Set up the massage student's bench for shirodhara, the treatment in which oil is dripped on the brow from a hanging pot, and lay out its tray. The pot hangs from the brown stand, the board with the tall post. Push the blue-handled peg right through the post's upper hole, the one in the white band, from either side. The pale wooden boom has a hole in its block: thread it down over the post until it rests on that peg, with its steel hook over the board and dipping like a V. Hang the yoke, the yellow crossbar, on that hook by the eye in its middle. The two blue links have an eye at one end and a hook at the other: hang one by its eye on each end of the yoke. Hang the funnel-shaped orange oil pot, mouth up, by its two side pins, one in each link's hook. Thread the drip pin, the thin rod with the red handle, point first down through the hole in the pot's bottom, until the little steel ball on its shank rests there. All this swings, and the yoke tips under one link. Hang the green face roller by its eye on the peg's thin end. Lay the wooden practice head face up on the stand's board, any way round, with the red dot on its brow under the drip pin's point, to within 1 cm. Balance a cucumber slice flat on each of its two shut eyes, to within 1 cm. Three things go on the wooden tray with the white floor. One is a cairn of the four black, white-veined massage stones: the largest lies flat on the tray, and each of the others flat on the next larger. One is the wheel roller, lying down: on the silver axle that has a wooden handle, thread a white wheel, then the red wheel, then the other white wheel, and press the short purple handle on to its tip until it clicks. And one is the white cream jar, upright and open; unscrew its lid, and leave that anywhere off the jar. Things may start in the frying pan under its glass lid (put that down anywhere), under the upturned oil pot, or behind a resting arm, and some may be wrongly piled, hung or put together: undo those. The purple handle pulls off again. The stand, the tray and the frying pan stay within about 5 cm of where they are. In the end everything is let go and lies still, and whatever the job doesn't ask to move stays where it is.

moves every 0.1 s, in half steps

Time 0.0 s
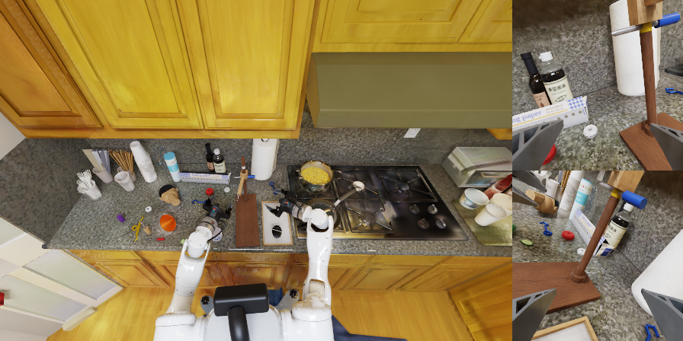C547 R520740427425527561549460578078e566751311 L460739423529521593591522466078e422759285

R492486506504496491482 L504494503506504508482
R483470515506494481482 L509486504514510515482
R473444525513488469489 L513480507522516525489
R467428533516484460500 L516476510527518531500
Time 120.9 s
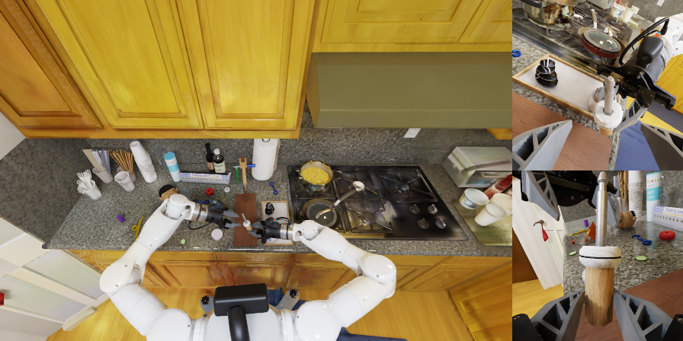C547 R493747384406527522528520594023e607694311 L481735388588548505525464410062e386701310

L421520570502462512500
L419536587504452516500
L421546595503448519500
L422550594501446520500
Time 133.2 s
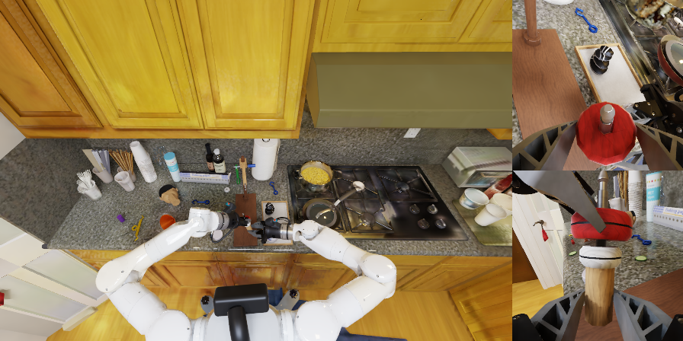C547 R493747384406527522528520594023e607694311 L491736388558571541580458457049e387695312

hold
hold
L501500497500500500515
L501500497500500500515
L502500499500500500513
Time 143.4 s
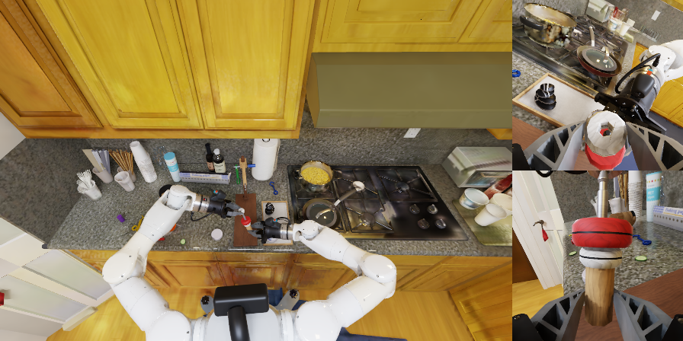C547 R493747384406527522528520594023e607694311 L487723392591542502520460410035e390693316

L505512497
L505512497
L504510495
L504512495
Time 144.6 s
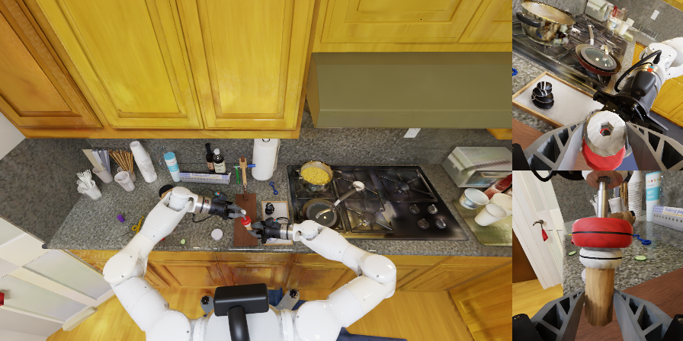C547 R493747385406527523528520594023e607694311 L489725391591542501520460410035e390694316

L500506500
L500508500
L502508499
L502508499
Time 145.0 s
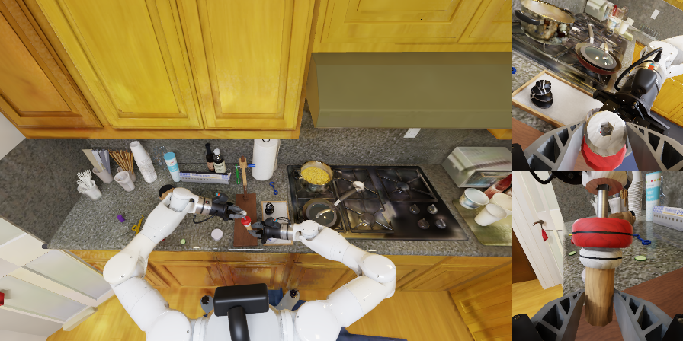C547 R493747385406527523528520594023e607694311 L489726391591542501520460410035e390694316

L502508499
L502508499
L501508497
L500508500
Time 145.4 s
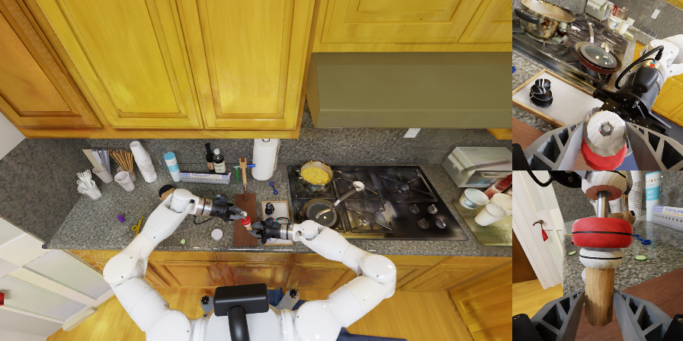C547 R493747385406527523528520594023e607694311 L490727390591542502520460410035e390695316

L502508499
L502508499
L502510499
L502510499
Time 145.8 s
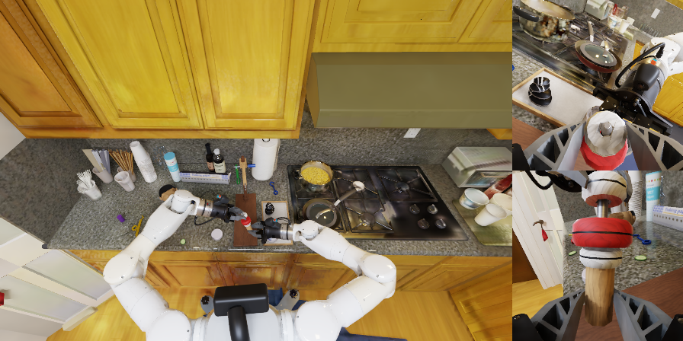C547 R493747385406527523528520594023e607694311 L490729390591542501520460410035e390695316

L502508499
L502508499
L502508499
L502510499
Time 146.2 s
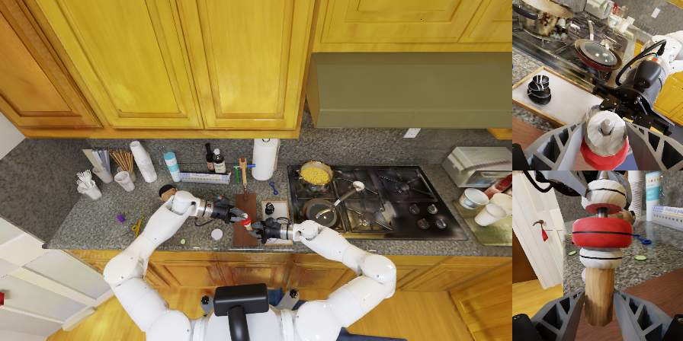C547 R493747385406527523528520594023e607694311 L491730389591542501520460410035e390696316

L502510499
L502510499
L502508499
L502508499
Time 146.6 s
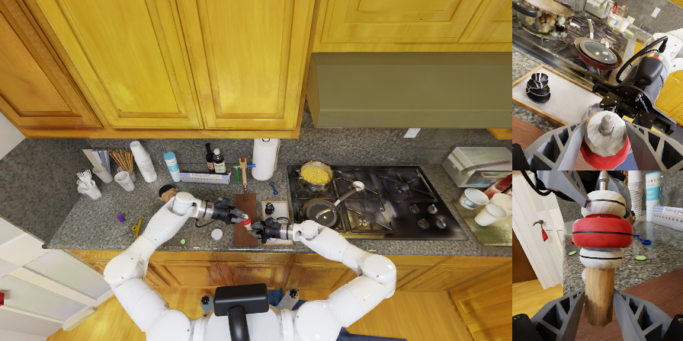C547 R493747385406527523528520594023e607694311 L491732389591542501520460410035e390696316

L504508498
L504508498
L504506498
L503506496
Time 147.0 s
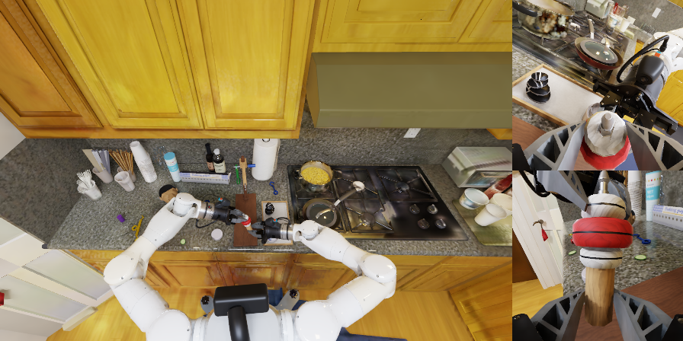C547 R493747385406527523528520594023e607694311 L491732389591541502520460410035e389697315

L501506497
L501504497
L502504499
L502504499
L501504497
L503504496
L504506498
L504506498
L501504497
L501504497
L501504497
L501504497
L502504499
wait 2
L502504499
L503502501
L504502498
L504502498
L504502498
L503500496
L503500496
L501500497
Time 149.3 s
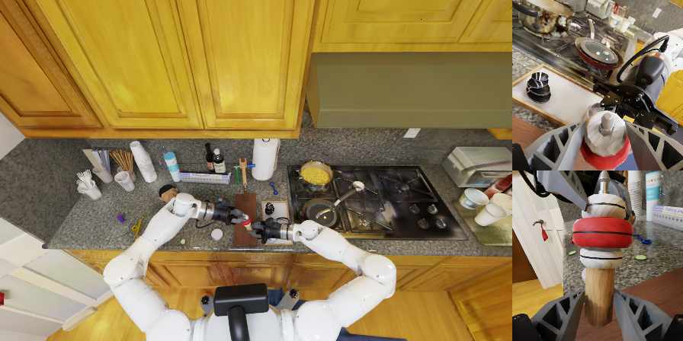C547 R493747384406527522528520594023e607694311 L491732389591541502520460410035e389697315

hold
L500502496
L498502496
hold
L500504500
hold
L501504502
L501506502
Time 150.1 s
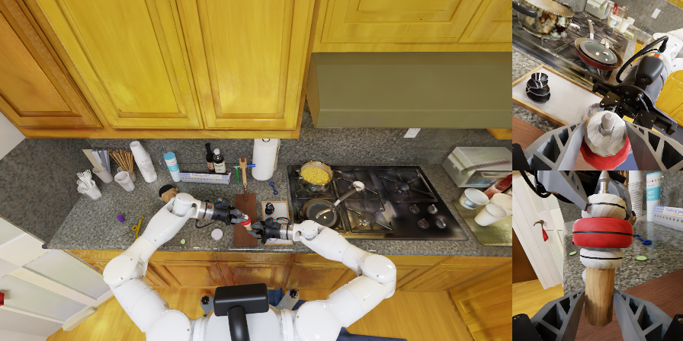C547 R493747384406527522528520594023e607694311 L491732389591541502520460410035e389697315

L501508502
L503508501
L504508503
L505508502
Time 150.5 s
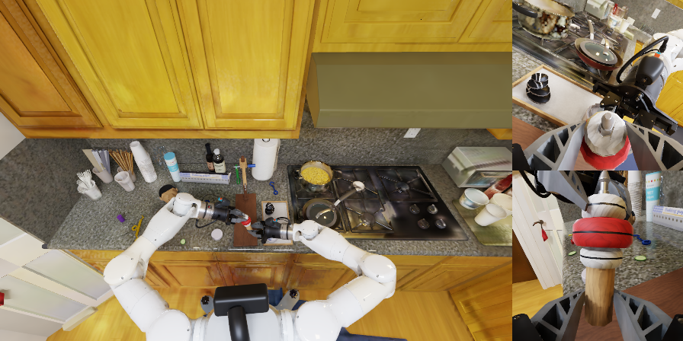C547 R493747385406527523528520594023e607694311 L491732389591541502520460410035e389697315

L504508500
L504508500
L504506500
L505506497
L505504497
L505504497
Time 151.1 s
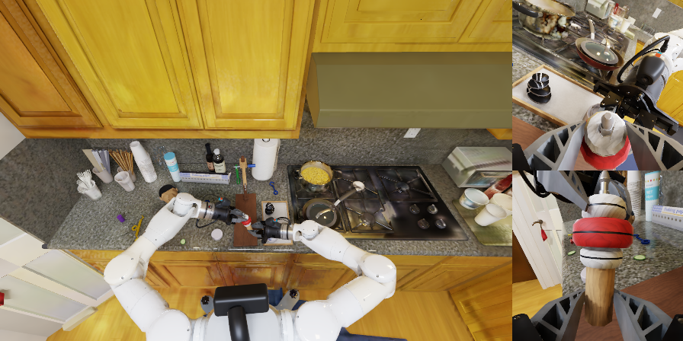C547 R493747385406527523529520594023e607694311 L491732389591541502520460410035e390697315

L504502495
L504502495
L504500494
L504500494
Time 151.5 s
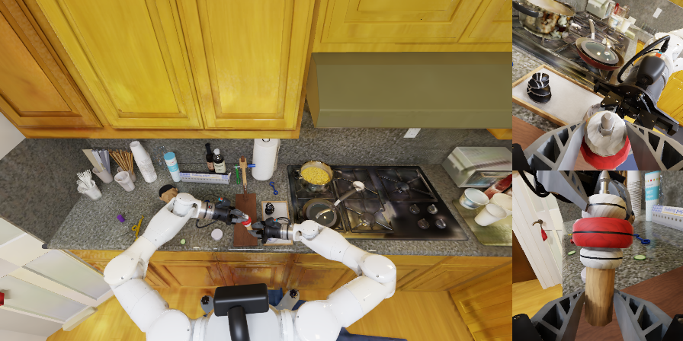C547 R493747385406527523529520594023e607694311 L491732389591542502520461410035e389697315

L503498492
L501498493
L502500495
L502500495
L502500495
L501500493
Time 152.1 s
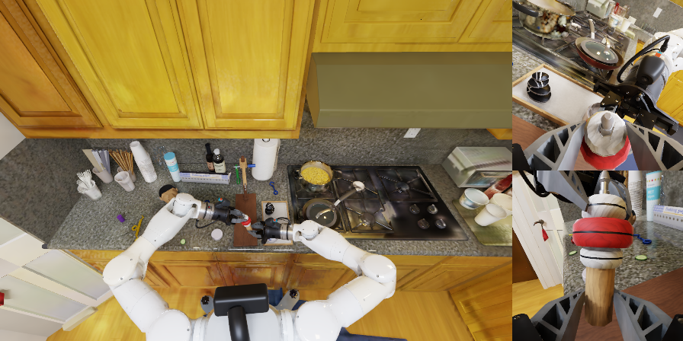C547 R493747384406527522528520594023e607694311 L491732389591542502521461410035e389697315

L501502493
L500502496
L500502496
L500504496
L501504497
L501506497
L499506498
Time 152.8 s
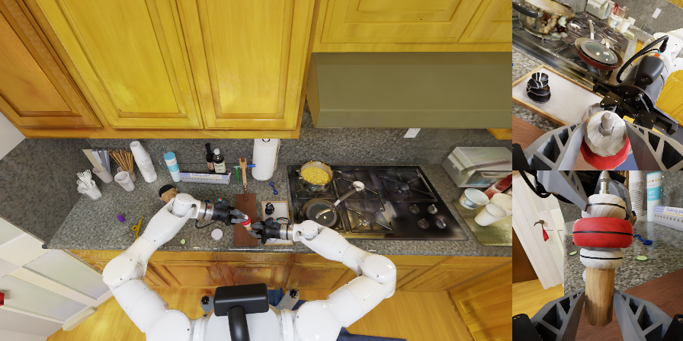C547 R493747384406527522528520594023e607694311 L491732389591541502520461410035e389697315

L499508498
L502510499
L502510499
L502510499
L500510500
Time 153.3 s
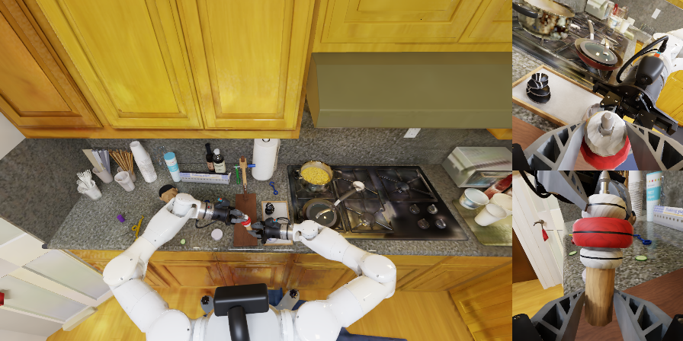C547 R493747384406527522528520594023e607694311 L491732389591541502520461410035e389697315

L501510502
L503510501
L503510501
L502510499
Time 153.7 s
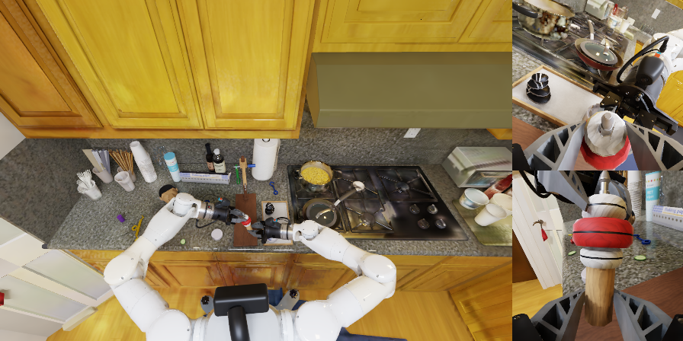C547 R493747385406527523528520594023e607694311 L491732389591541502520460410035e389697315

L502510499
L503510501
L504510500
L504508500
L504508498
L504508498
L504506498
L505506497
R497498499 L505504497
R496498497 L504502495
R496498497 L504502495
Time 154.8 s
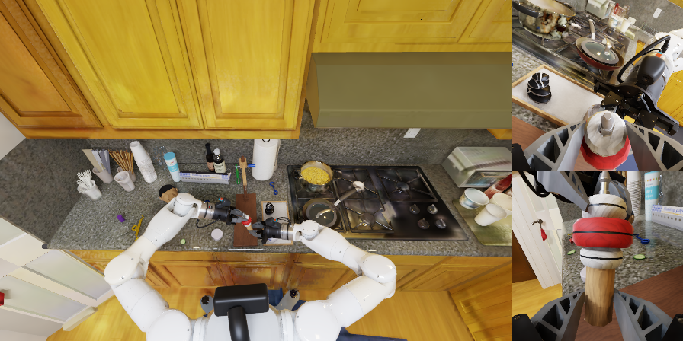C547 R493748385406527523529520594023e607694311 L492733389591541502520460410035e390697315

R496496497 L504500494
R496496497 L504500494
R496498497 L504498494
R497498499 L504498494
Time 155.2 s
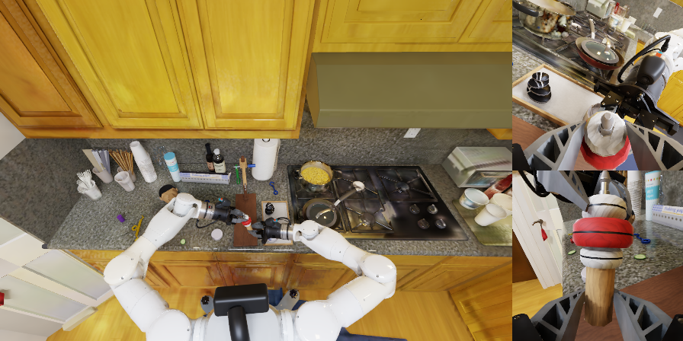C547 R493748385406527523529520594023e607694311 L492733389591542502521461410035e389697315

R497498499 L503498492
R497498499 L503498492
L503498492
L504500494
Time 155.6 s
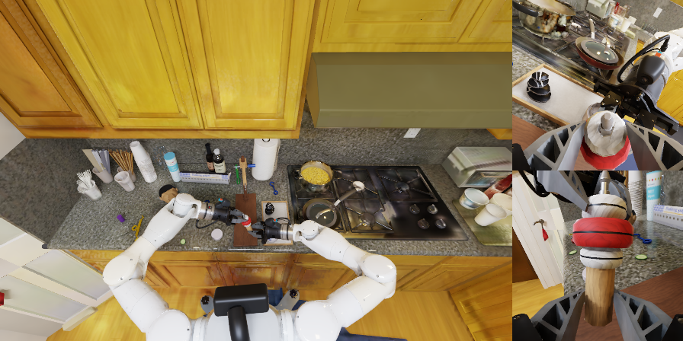C547 R493748384406527522528521594023e607694311 L491732389591542503521461410035e389697315

L504500494
L503500492
L501500493
L502502495
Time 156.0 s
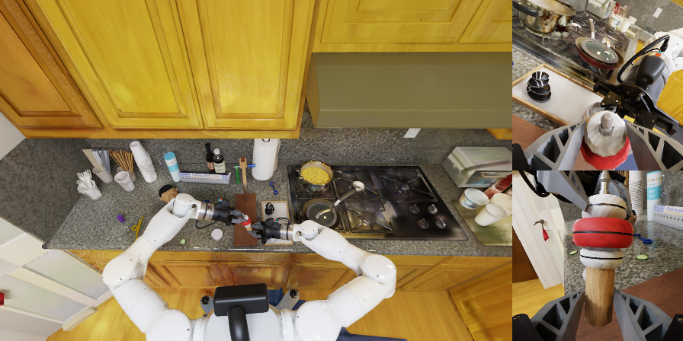C547 R493747384406527522528520594023e607694311 L491732389591542503521461410035e389697315

L502502495
L502502495
L502504495
L500504496
L500504496
L500506496
L500508496
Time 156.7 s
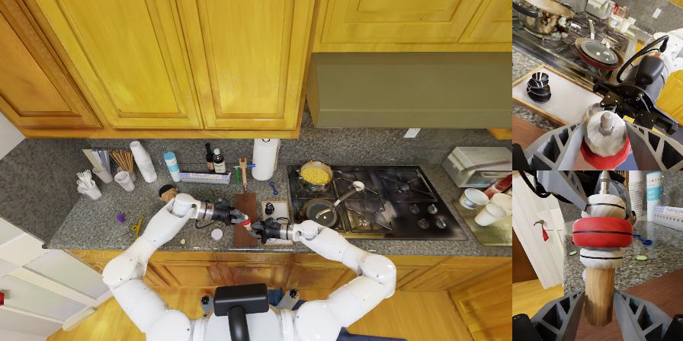C547 R493747384406527522528520594023e607694311 L491732389591541503520461410035e389697315

L501508497
L501510497
L501510497
L502510499
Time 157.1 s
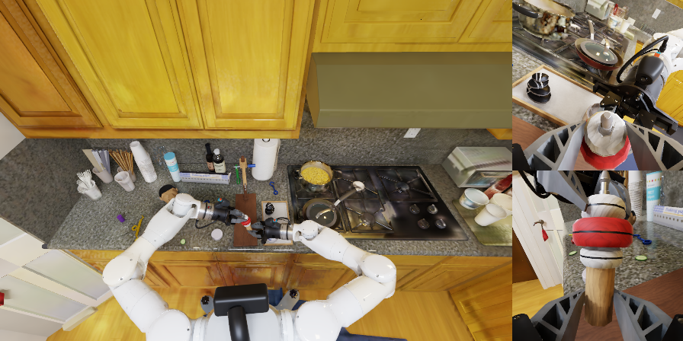C547 R493747384406527522528520594023e607694311 L491732389591541502520461410035e389697315

L502512499
L502512499
L502510499
L502510499
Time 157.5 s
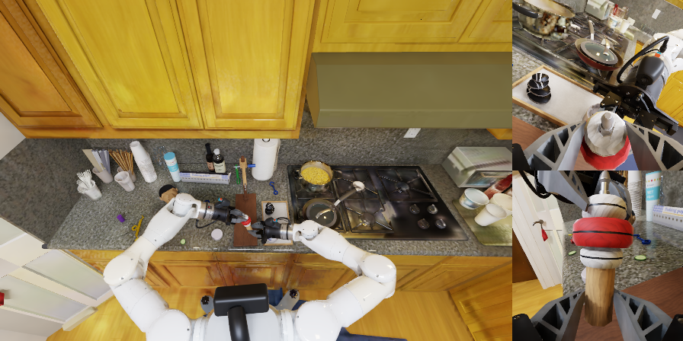C547 R493747385406527523528520594023e607694311 L491732389591541502520461410035e389697315

L502510499
L504510498
L504510498
L504510498
L504508498
L504508498
L505506497
L505506497
L505504497
L505504497
L505502497
L507500496
L507500496
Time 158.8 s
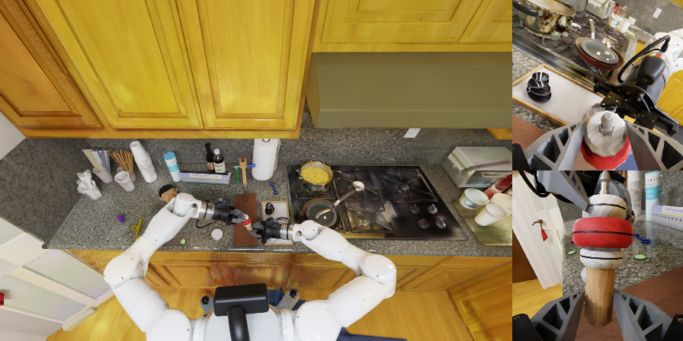C547 R493748385406527523529520594023e607694311 L491733389591542502520460411035e389697315

L506500495
L505498493
L505498493
L504498494
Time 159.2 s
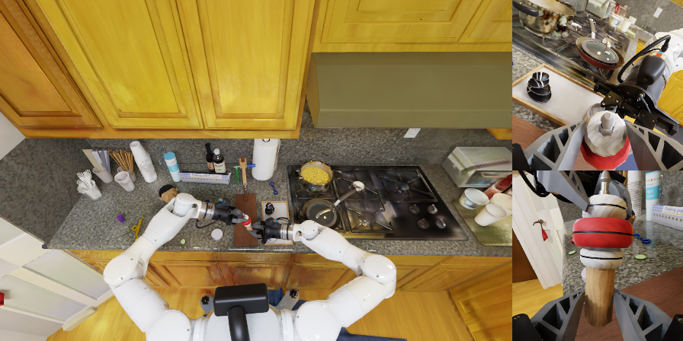C547 R493748385406527523528520594023e607694311 L491733389591542503521461410035e389697315

L504498494
L503498492
L503498492
L503498492
L504498494
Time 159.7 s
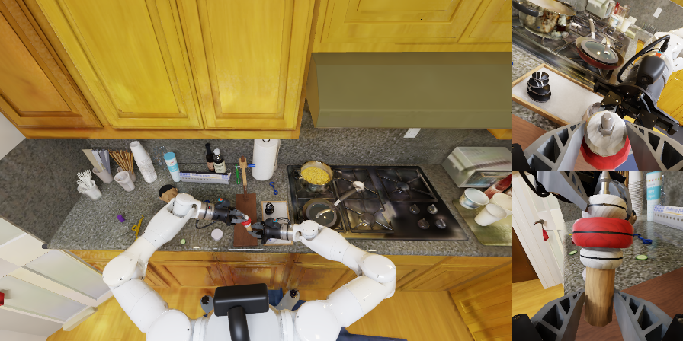C547 R493747384406527522528520594023e607694311 L491732389591542503521461410035e389697315

L504500494
L504500494e499510498
L502500495
L502502495
L502502495
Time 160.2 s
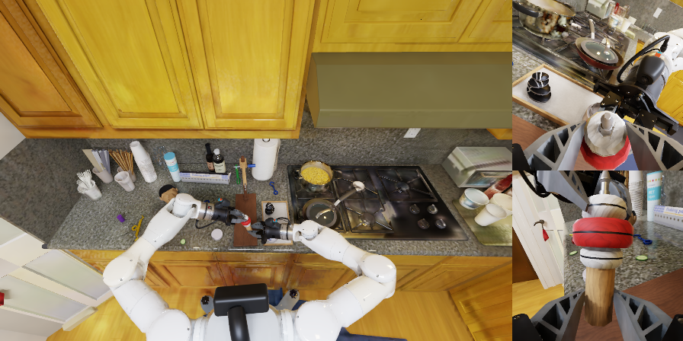C547 R493747384406527522528520594023e607694311 L491732389591542503521461410035e389698315

L502504495
L500504496
L500504496
L500504496
L501506497
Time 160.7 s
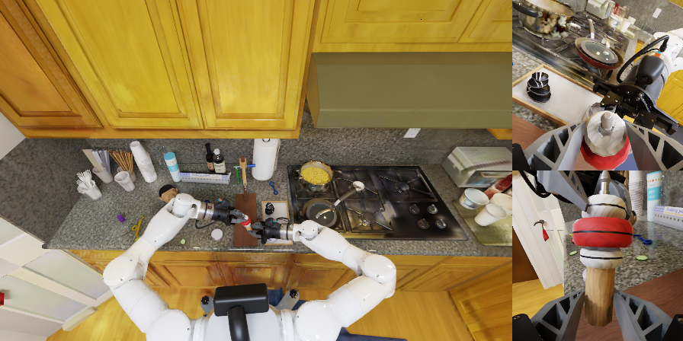C547 R493747384406527522528520594023e607694311 L491732388591541502520461410035e389698315

L501506497
L502508499
L502508499
L503508501
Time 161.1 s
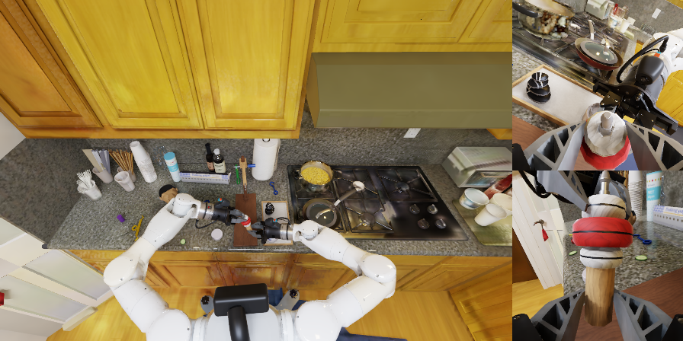C547 R493747384406527522528520594023e607694311 L491732389591541502520461410035e389698315

L503508501
L501508502
L502508499
L503508501
